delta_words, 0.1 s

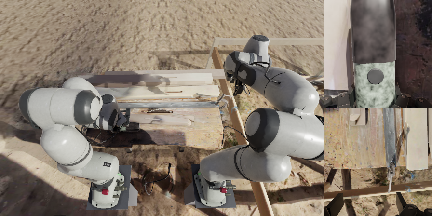R 432 817 645, 0 100 0, 4 0 100, 88. L -281 1083 518, 0 100 0, -2 0 -100, 62. Camera 1109, 1 85 53, 100 -1 0

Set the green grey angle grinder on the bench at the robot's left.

R right 0 open 1 L left 1 up 1 tipaway 0 open 26
